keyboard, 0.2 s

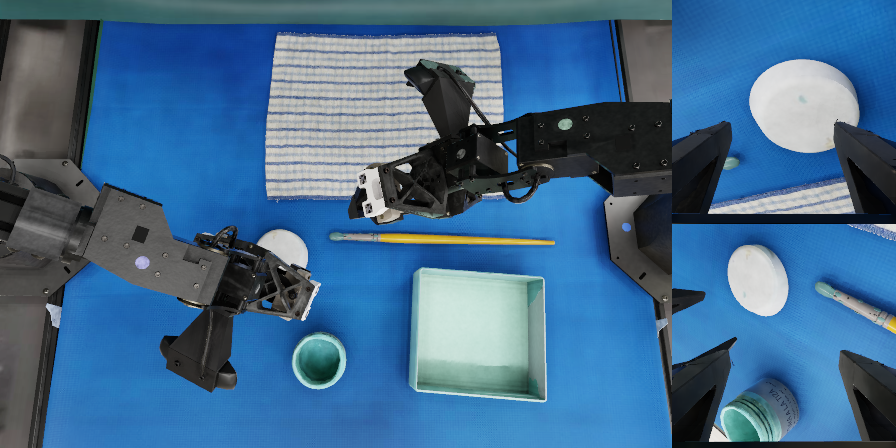R 40 531 138, -60 80 -4, 78 60 20, 59. L -95 600 65, 11 99 10, -91 6 41, 54. Camera 666, -1 98 22, 100 1 0

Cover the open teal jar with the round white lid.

R> a18 f16 w1 k6 e7 l6 L> a11 f1 s3 i1 e6 j1
